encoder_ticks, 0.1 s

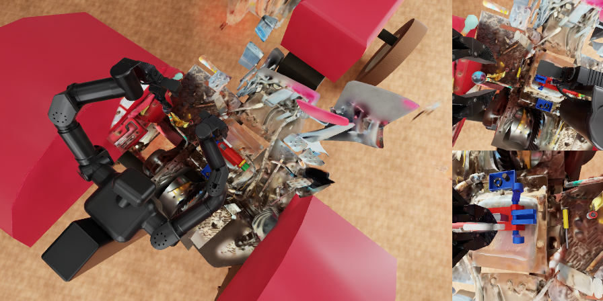R joints -102 -16 102 -83 -11 68 84, 523 -92 230, -1 -15 -99, 100 -5 0, 12. L joints 23 149 47 -89 72 53 -73, 467 173 488, 4 -25 -97, -96 -28 3, 52. Camera 324 -289 1586, 12 10 -99, 66 -76 0
886,1868,3212,1108,1924,2826,3005,12,2313,3739,2583,1033,2873,2646,1223,52

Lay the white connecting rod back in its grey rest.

887,1879,3206,1085,1922,2856,3000,0,2313,3739,2583,1033,2873,2646,1223,53
